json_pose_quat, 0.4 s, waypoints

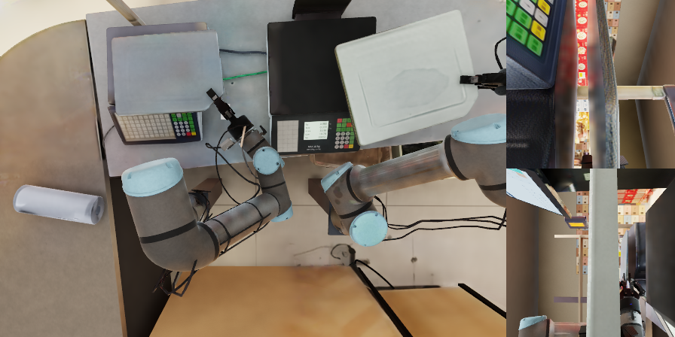R 442 -534 278, 3 100 4, 0 4 -100, 26. L 421 186 171, 76 65 0, 1 0 100, 17. Camera 274 35 1255, -8 2 -100, 0 -100 -2
{"right": {"position": [0.442, -0.534, 0.278], "rotation": [0.721, -0.693, 0.009, -0.009], "gripper": 0.026}, "left": {"position": [0.421, 0.186, 0.171], "rotation": [0.296, 0.300, 0.642, 0.641], "gripper": 0.017}}

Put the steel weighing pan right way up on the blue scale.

{"right": {"position": [0.442, -0.535, 0.278], "rotation": [0.723, -0.691, 0.010, -0.008], "gripper": 0.000}, "left": {"position": [0.426, 0.187, 0.149], "rotation": [0.299, 0.302, 0.640, 0.640], "gripper": 0.000}}
